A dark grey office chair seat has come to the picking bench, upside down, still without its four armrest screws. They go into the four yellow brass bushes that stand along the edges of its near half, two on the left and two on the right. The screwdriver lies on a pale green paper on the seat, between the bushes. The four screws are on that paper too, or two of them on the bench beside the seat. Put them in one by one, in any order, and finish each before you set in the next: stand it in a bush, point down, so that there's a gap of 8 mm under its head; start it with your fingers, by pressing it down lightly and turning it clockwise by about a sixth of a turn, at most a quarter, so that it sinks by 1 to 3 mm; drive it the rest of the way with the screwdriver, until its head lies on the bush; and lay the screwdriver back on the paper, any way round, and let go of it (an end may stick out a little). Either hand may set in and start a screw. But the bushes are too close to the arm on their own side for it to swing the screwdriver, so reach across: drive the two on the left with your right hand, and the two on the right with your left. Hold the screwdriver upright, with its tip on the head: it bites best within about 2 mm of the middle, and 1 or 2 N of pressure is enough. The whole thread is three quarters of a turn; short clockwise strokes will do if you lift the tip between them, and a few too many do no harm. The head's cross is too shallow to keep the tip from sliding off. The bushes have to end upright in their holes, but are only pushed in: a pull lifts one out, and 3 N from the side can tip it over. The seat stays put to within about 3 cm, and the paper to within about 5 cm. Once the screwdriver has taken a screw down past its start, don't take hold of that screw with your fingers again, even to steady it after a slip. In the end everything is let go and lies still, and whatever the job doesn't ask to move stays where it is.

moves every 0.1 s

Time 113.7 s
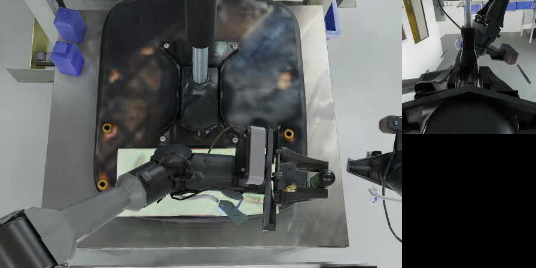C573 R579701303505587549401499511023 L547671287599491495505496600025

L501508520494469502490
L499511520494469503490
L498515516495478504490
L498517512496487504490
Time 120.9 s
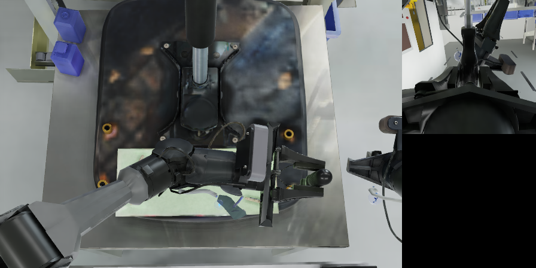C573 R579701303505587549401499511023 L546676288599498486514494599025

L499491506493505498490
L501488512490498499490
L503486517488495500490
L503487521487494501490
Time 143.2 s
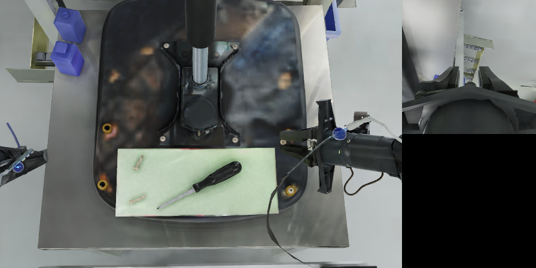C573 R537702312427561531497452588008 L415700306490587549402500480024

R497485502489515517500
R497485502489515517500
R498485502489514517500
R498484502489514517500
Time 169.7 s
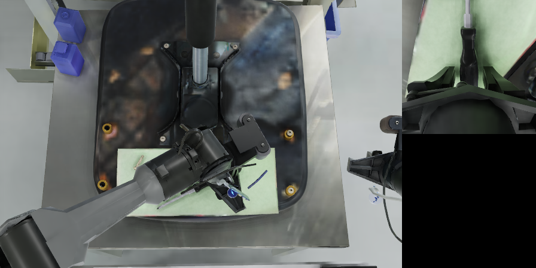C573 R579701303504587549401499511023 L511714299519598510455499589036

L501503501
L501502501
L501502501
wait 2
L500500500
L500500501500500500463
L500500501500500500463
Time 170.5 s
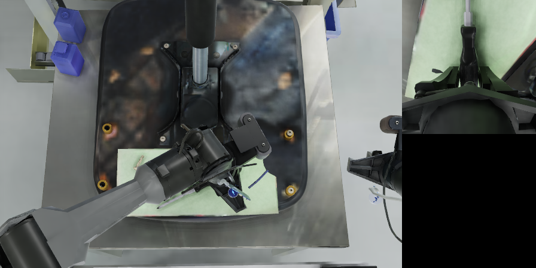C573 R579701303504587549401499511023 L511715299519598510455499589025

L499501500499500500476
L499501500499500500476
L500500500500500501476
hold
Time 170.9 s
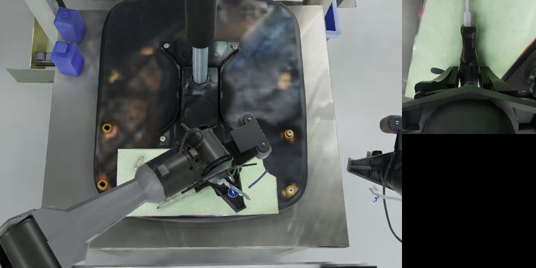C573 R579701303504587549401499511023 L512715299519598510455500589025

hold
hold
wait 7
L500488499500500499490
L500475500500500498490
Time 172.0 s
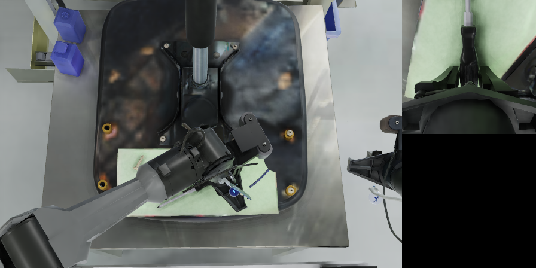C573 R579701303504587549401499511023 L512714299518598510455499589025

L505462502506499493490
L510452505512499488490
L516447508517498484490
L522443510520498480490
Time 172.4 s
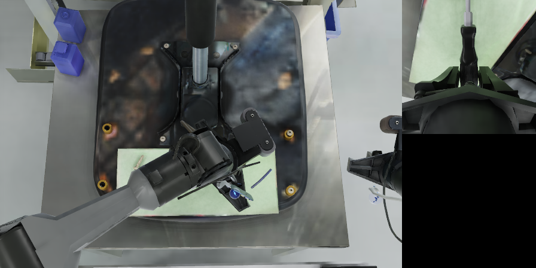C573 R579701303504587549401499511023 L513705300524595519454494589025

L525444512521498478490
L526446512521499477490
L525449511520499477490
L526451510520500476490
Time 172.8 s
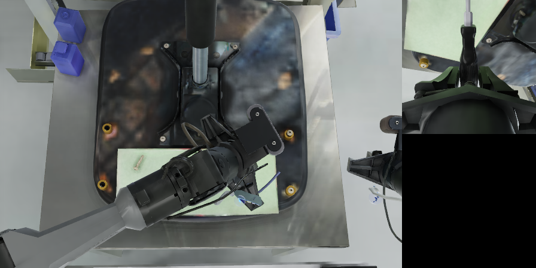C573 R579701303504587549401499511023 L520694303539584537451485586025

L527451510520501475490
L528450510520502474490
L528450509519503473490
L529449508518505472490
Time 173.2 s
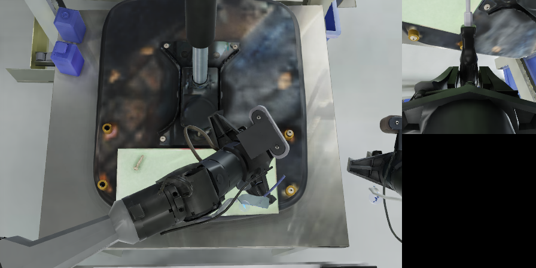C573 R579701303504587549401499511023 L527687307553569550448480583025

L527459507516506473490
L524469506514507475490
L524468506512510474490
L525461506512512473490
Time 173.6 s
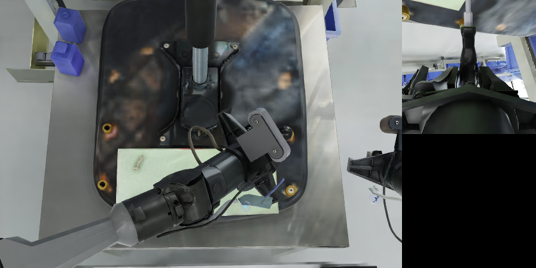C573 R579701303504587549401499511023 L533686309566552554448480583025

L525455507510514472490
L525456505508515472490
L523458505506517474490
L520460504505519475490
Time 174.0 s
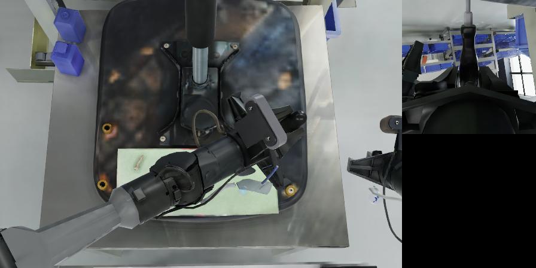C573 R579701303504587549401499511023 L539681314581533548454486587025

L518451500503522476490
L517440497503524475490
L514440496501524476490
L511446496500524479490
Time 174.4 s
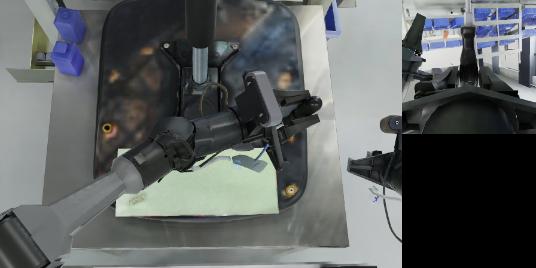C573 R579701303504587549401499511023 L545673318594517530471491595025

L507457496498524481490
L504462496497524483490
L502464495496523483490
L500463494495523483490
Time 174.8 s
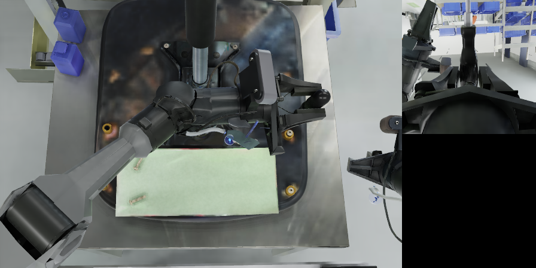C573 R579701303504587549401499511023 L548672319600508506494498600025

L498465493496517484490
L496468493497512486490
L495469493498508487490
L495468494499506488490
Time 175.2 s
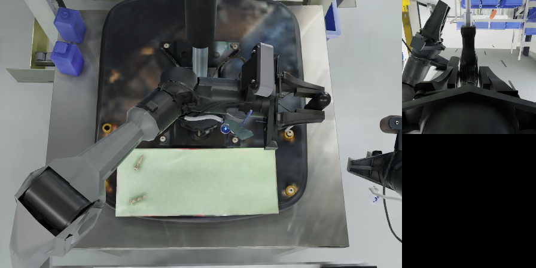C573 R579701303504587549401499511023 L549675318600504492508502600025

L494465495499503488490
L494461496500502488490
L494460497500501488490
L493459498500500488490
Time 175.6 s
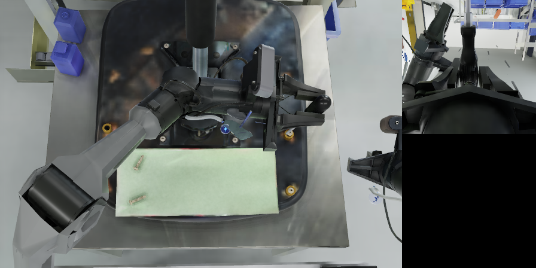C573 R579701303504587549401499511023 L549676318599504490510503599025

L493459498500500489490
L493459498500500489490
L494462498500500489490
L496469498499500491490
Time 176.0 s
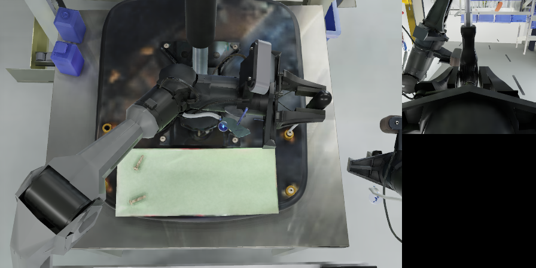C573 R579701303504587549401499511023 L548670318599497489511502599025

L497480499499499494490
L499491500
hold
L501504502
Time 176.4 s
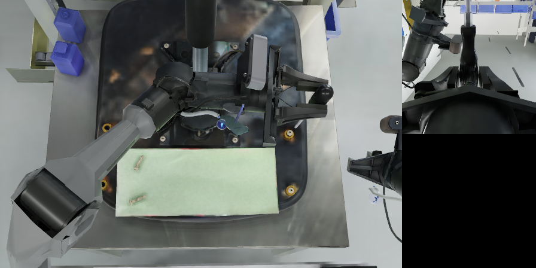C573 R579701303504587549401499511023 L547665317599493490510501599025

L501505502
L500505502
L500504501
L501504501
L501503501
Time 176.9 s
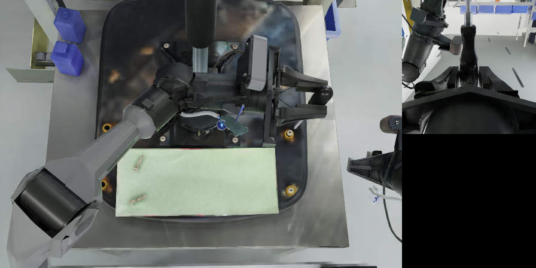C573 R579701303504587549401499511023 L547665317599493490510502599025

L500502501
L500502502
L500501502
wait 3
L501502501500493500490
L501503503500485500490
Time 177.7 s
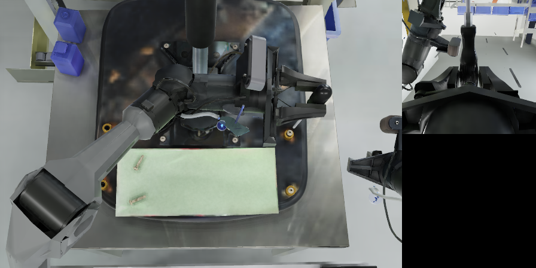C573 R579701303504587549401499511023 L547667319600494495505503600025

L500503504501479500490
L501500501502478499490
L501497499502478499490
L500497499502479499490
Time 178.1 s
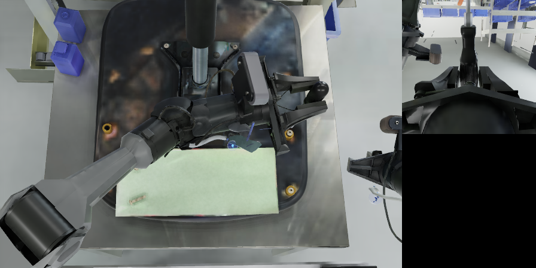C573 R579701303504587549401499511023 L547669321597496523478503597025

L500497498503479499490
L500496497504480498490
L500495496505480498490
L500492495506480498490
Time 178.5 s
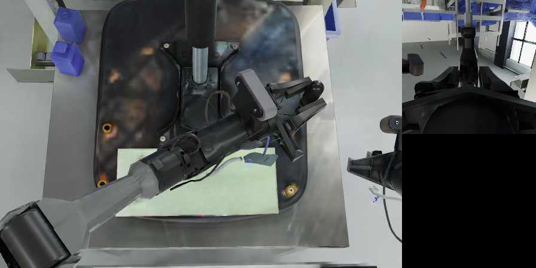C573 R579701303504587549401499511023 L546673323589499546454504589025

L500489494508480498490
L500486495509480498490
L500484496510480498490
L499482498511479497490
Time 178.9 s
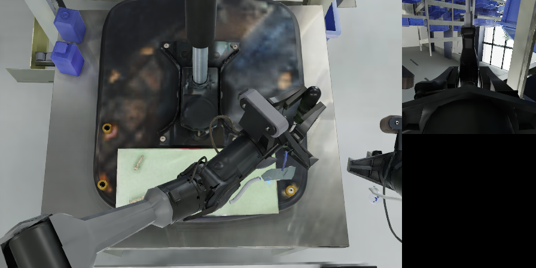C573 R579701303504587549401499511023 L545676323574504567432506574025

L498480500513477497490
L498480501514476499490
L499480500514484500490
L501479499514492501490
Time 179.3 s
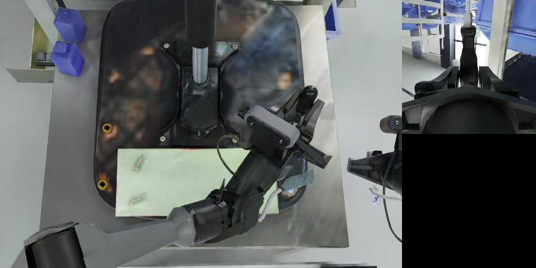C573 R579701303504587549401499511023 L544677324556503583417506556025

L503478497514498500490
L506476495515501501490
L507477494515502501490
L508477494515503501490
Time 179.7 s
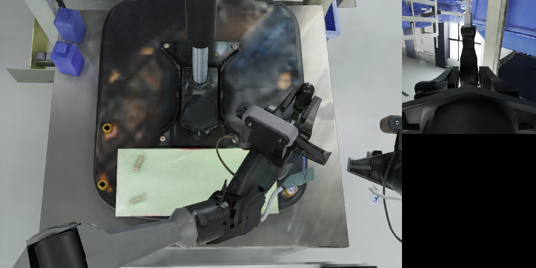C573 R579701303504587549401499511023 L543677325553502585416506553025

L508479493514503501490
L508483493511504502490
L507488494508504502490
L506492495506503502490
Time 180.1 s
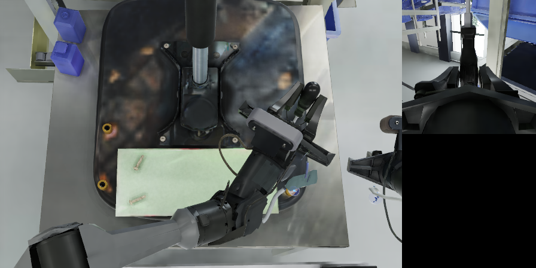C573 R579701303504587549401499511023 L544672324555495583416501555025

L504494497504502501490
L502497498
hold
hold
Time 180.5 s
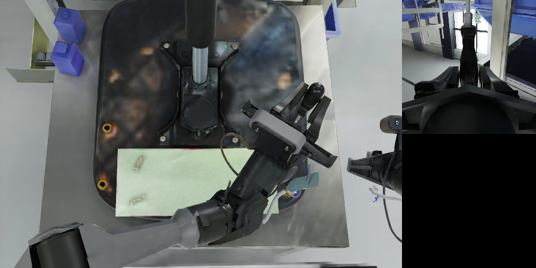C573 R579701303504587549401499511023 L545671323556493582417498556025

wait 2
L500505500
L500510500
L501519499498501501490
L502527499496501502490
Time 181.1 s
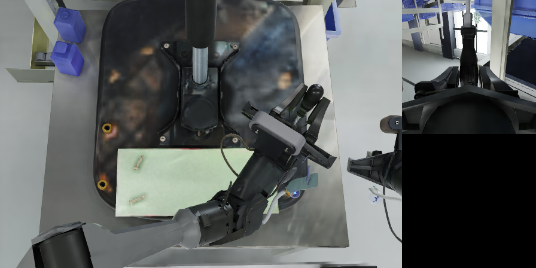C573 R579701303504587549401499511023 L545673323556493582417498556025

L503527498495506503490
L503524498495510504490
L504527498494513505490
L504530497492515506490
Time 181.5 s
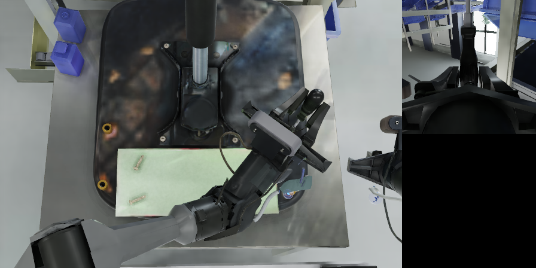C573 R579701303504587549401499511023 L546676322564494577423497564025

L502524496493518506490
L501524496494522506490
L500525497494524506490
L499525498493524506490
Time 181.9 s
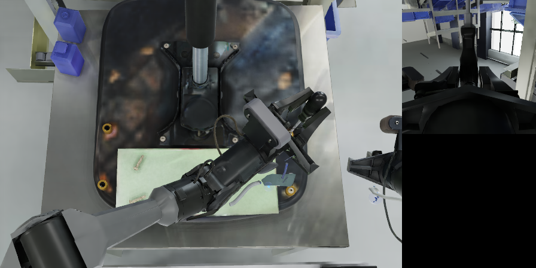C573 R579701303504587549401498511023 L548677321581494559441495581025

L498524499493523506490
L497524501493522506490
L497522501493522505490
L497521503492521504490
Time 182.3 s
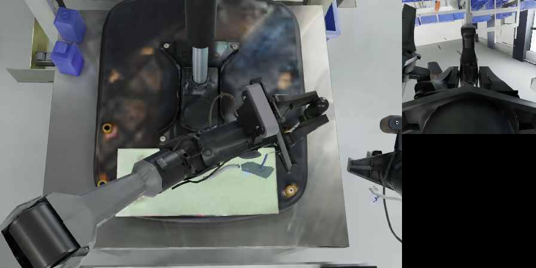C573 R579701303504587549401498511023 L548677318595496532468491594025

L497520504491521503490
L497519505490521503490
L497518506489520502490
L497517507489520502490
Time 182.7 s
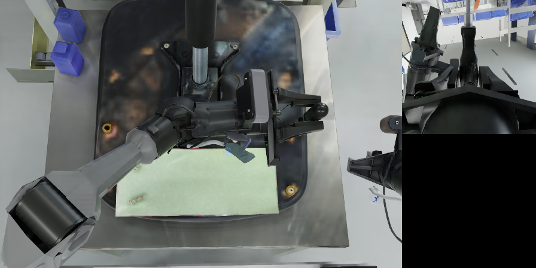C573 R579701303504587549401498511023 L548677316600498502498488599025

L496501509488512498490
L496484510487504494490
L498481514485497494490
L499478517484494494490
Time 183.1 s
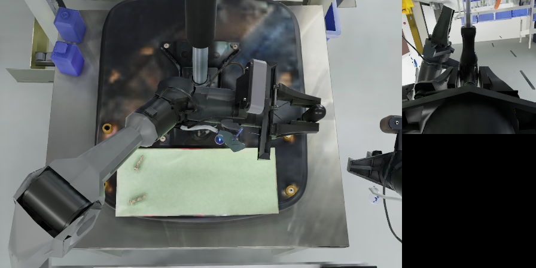C573 R579701303504587549401498511023 L547677315599499489510490599025

L500474518484494494490
L500470518485494494490
L500473518486494494490
L500478518488493493490
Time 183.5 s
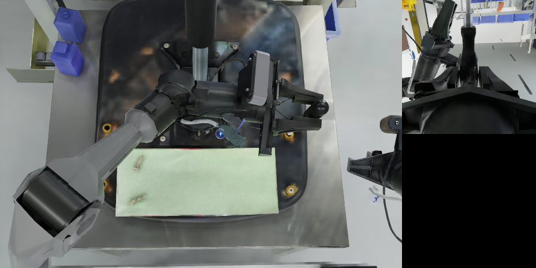C573 R579701303504587549401498511023 L547674315599500488512496599025

L499481518490492492490
L499482518491491492490
L499482519491491492490
L499482519491491492490
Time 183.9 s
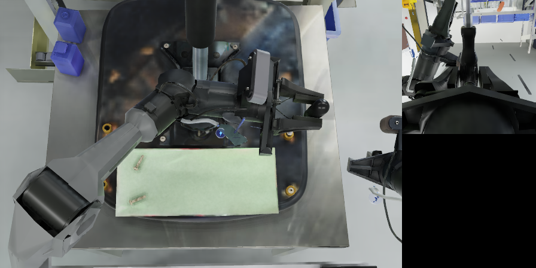C573 R579701303504587549401498511023 L547673315599499488512497599025

L499483518492492493490
L499486516493493494490
L499488512494494495490
L499490508495496495490
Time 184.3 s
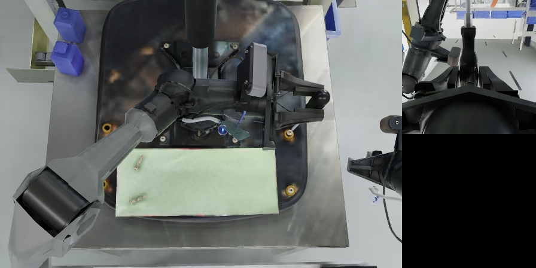C573 R579701303504587549401498511023 L548671319600496494506502600025

L499492505497498497490
L499494502
L499496500
L500497499
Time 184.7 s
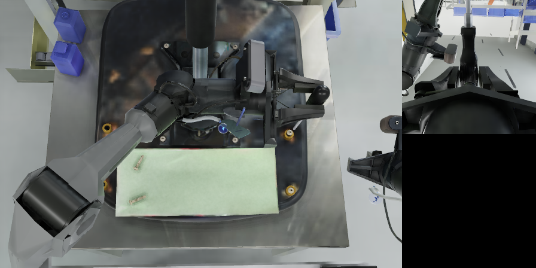C573 R579701303504587549401498511023 L548670319600494495505504600025

L500497499
L500497499
L500497499
L500498499
L500498499
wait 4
L500501500500492500490
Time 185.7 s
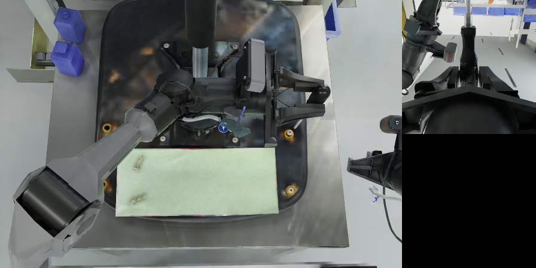C573 R579701303504587549401498511023 L547669320600493496504504600025

L499502502500484500490
L499503504500476500490
L501505504500474500490
L501507503501474501490
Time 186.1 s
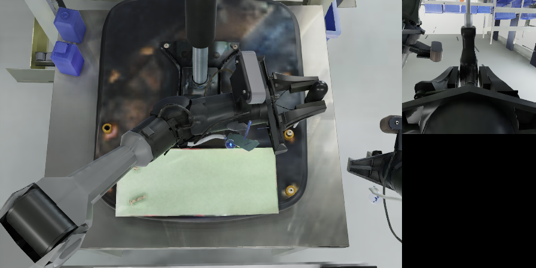C573 R579701303504587549401498511023 L547669321597493521479504598025

L500507502501475502490
L500506501502475502490
L500504500503476502490
L500503498504477502490
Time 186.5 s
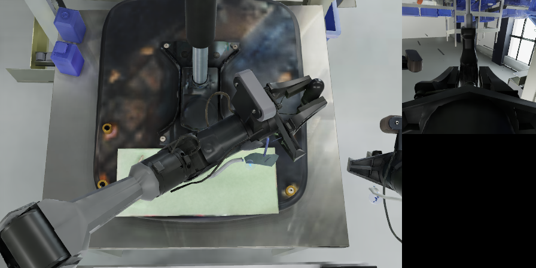C573 R579701303504587549401498511023 L546672324586497550450506586025

L500501497505477502490
L500499497507477502490
L499497497508476502490
L499494499510476502490
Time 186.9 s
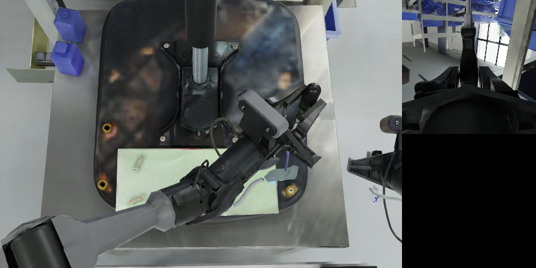C573 R579701303504587549401498511023 L545674323570501571429508570025

L499492500511475502490
L500493500511483503490
L502493498511491504490
L505492497511499505490
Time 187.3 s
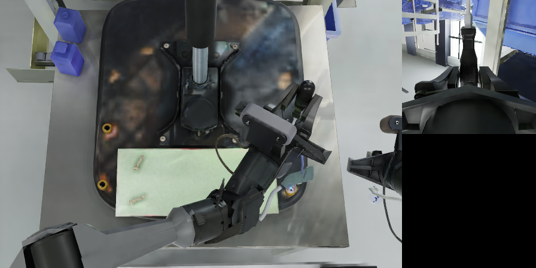C573 R579701303504587549401498511023 L542674325554501584416509553025

L509491495512502505490
L511491493513503505490
L511490493513504505490
L510491493512504505490
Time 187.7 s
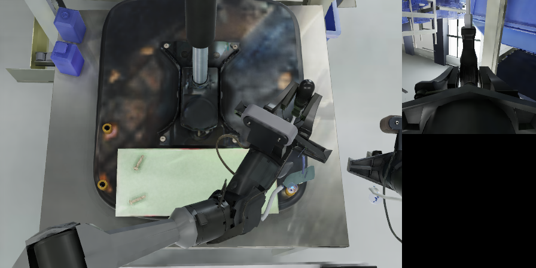C573 R579701303504587549401498511023 L543674325553499585415506553025

L509491493510504504490
L507492494507503503490
L505494496505503502490
L503495498503502501490
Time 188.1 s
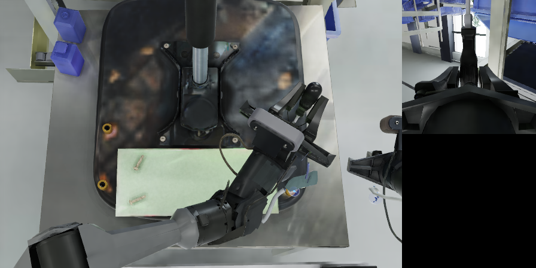C573 R579701303504587549401498511023 L545673323556495583417499556025

L501497499
hold
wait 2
L500505500
L500509500
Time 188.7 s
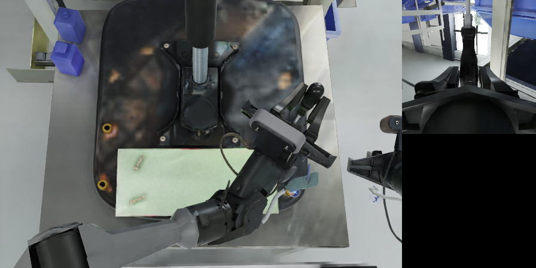C573 R579701303504587549401498511023 L545672323557494582418498557025

L501518500498500501490
L502527500496500503490
L502527499496505503490
L502524498496509504490
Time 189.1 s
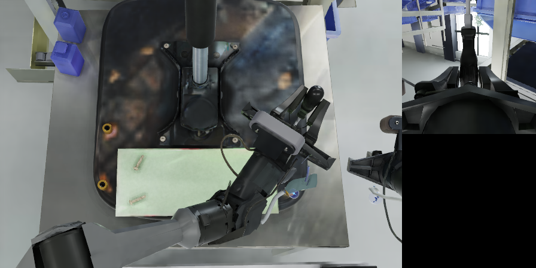C573 R579701303504587549401498511023 L546675323559494581419498559025

L503528497494513505490
L504531497493514506490
L503524496494518505490
L502525495494522506490
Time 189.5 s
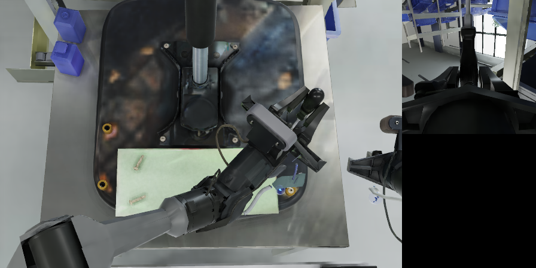C573 R579701303504587549401498511023 L547677322571496570430497571025

L502525495494524506490
L500525496493524506490
L499525498493523506490
L498524499493522505490
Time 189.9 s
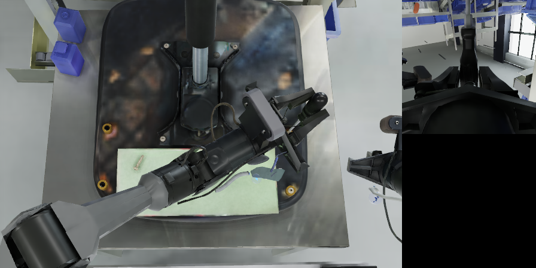C573 R579701303504587549401498511023 L548677320589497546454493588025

L498523500493522504490
L498521501493522503490
L499520501492522502490
L499519502491522502490
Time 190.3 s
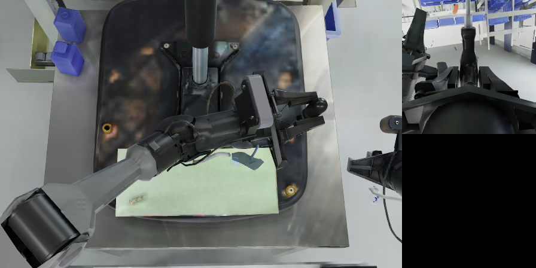C573 R579701303504587549401498511023 L548677318598499519482490598025

L499518503490522502490
L499517504490521502490
L499500505489513497490
L498484507488504493490
